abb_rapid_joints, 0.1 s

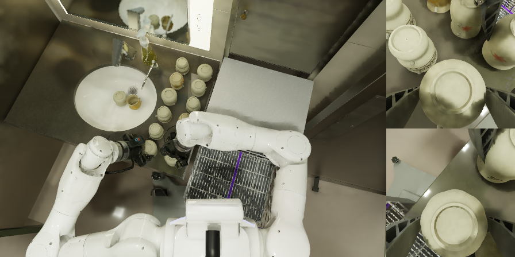R joints -5 -76 4 -96 26 54 67, 303 146 64, -14 31 -94, 91 41 0, 67. L joints 133 -18 -136 -125 -29 52 -63, 332 256 62, 27 -42 -87, -82 -57 2, 72. Camera 80 46 1135, 31 2 -95, 3 -100 -1
T_ROB_R: MoveAbsJ [-5.0,-76.3,3.5,-96.2,25.7,54.3,66.5], vmax, fine, tool0;
T_ROB_R: g_MoveTo 66.9;
T_ROB_L: MoveAbsJ [133.2,-17.6,-136.2,-125.5,-29.4,51.9,-63.1], vmax, fine, tool0;
T_ROB_L: g_MoveTo 71.6;

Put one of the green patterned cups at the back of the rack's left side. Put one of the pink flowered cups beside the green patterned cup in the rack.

T_ROB_R: MoveAbsJ [-1.6,-75.3,5.1,-96.6,27.2,54.6,69.1], vmax, fine, tool0;
T_ROB_R: g_MoveTo 55.9;
T_ROB_L: MoveAbsJ [131.2,-5.4,-137.9,-120.9,-33.6,54.5,-68.0], vmax, fine, tool0;
T_ROB_L: g_MoveTo 60.3;
